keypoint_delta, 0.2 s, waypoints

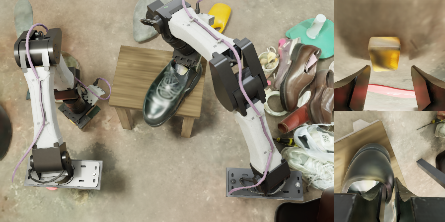R 85 961 441, 45 89 8, 81 -37 -46, 13. L -337 1263 360, 0 100 -2, 75 -1 -66, 67. Camera 1292, 0 95 30, 100 0 0

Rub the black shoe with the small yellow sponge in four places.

R500504501513494492492503504 L500509507494501507502497502
